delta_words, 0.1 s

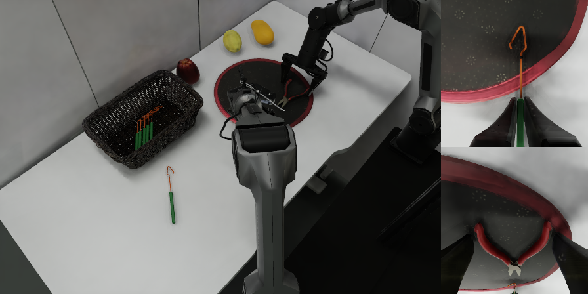R 241 819 765, -20 94 -28, 79 -1 -61, 87. L 101 816 589, 21 94 26, 79 -1 -62, 7. Camera 839, 1 84 55, 100 -1 0

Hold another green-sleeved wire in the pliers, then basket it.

R right 0 open 1 L right 14 down 1 away 13 tipaway 0 close 7
